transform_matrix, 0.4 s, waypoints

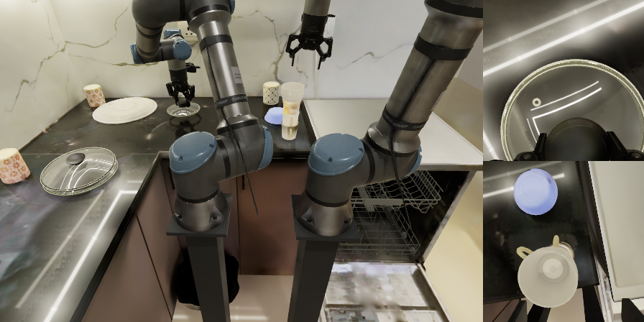R 442 -147 285, 4 8 -100, -17 -98 -8, 87. L 653 375 54, -2 0 -100, -34 -94 1, 59. Camera -560 5 579, 82 7 -57, 7 -100 -3
right matrix: 0.985 -0.168 0.038 0.442 -0.170 -0.982 0.075 -0.147 0.025 -0.081 -0.996 0.285; gripper: 0.087
left matrix: 0.940 -0.341 -0.016 0.653 -0.341 -0.940 -0.001 0.375 -0.015 0.007 -1.000 0.054; gripper: 0.059

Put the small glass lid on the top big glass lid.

right matrix: 0.985 -0.168 0.038 0.442 -0.170 -0.983 0.075 -0.147 0.025 -0.081 -0.996 0.285
left matrix: 0.940 -0.341 -0.012 0.655 -0.341 -0.940 0.001 0.376 -0.012 0.003 -1.000 0.062; gripper: 0.019
